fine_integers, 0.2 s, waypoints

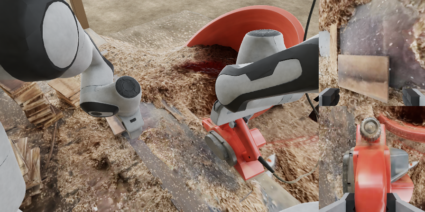R 338 -225 224, -9 -3 -100, 34 -94 0, 31. L 478 169 106, 38 22 -90, -78 -44 -43, 77. Camera -60 25 725, 69 0 -72, -4 -100 -3
33839,-22454,22440,30794,5347,-1485,3149,47776,16853,10587,-23623,13782,-3091,7734

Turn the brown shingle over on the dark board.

35117,-22386,25151,30907,5462,-366,0,48249,17181,9087,-23627,13791,-3089,7791
